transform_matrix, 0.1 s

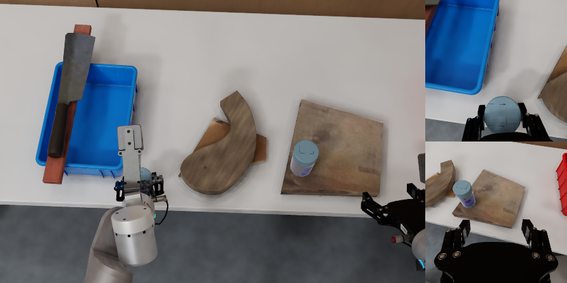R 465 -293 196, 74 19 -64, 25 -97 -1, 72. L 516 150 69, 64 13 -76, 20 -98 1, 49. Camera 115 -13 1123, 42 2 -91, 5 -100 0
right matrix: 0.625 0.246 0.741 0.465 0.155 -0.969 0.191 -0.293 0.765 -0.005 -0.644 0.196; gripper: 0.072
left matrix: 0.741 0.204 0.640 0.516 0.158 -0.979 0.129 0.150 0.653 0.006 -0.758 0.069; gripper: 0.049

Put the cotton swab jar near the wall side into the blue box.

right matrix: 0.627 0.246 0.740 0.464 0.154 -0.969 0.192 -0.293 0.764 -0.006 -0.645 0.196
left matrix: 0.741 0.196 0.642 0.516 0.145 -0.981 0.131 0.151 0.655 -0.004 -0.755 0.068; gripper: 0.036
